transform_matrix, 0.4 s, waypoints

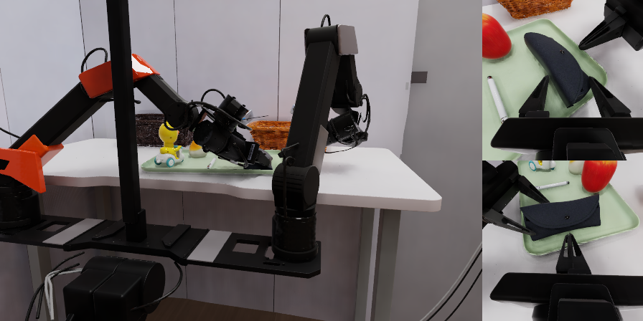R 260 -277 38, 14 87 -48, 99 -15 0, 0. L 206 -213 29, 79 -40 -46, -45 -89 2, 72. Camera -630 -373 210, 95 22 -21, 23 -97 0
right matrix: 0.071 0.988 0.136 0.260 0.471 -0.153 0.869 -0.277 0.879 0.002 -0.476 0.038; gripper: 0.000
left matrix: 0.418 -0.447 0.791 0.206 -0.190 -0.895 -0.405 -0.213 0.888 0.020 -0.459 0.029; gripper: 0.072

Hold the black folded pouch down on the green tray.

right matrix: 0.070 0.989 0.127 0.257 0.471 -0.145 0.870 -0.261 0.879 -0.001 -0.476 0.026
left matrix: 0.420 -0.445 0.791 0.207 -0.205 -0.895 -0.395 -0.213 0.884 0.004 -0.467 0.022; gripper: 0.071
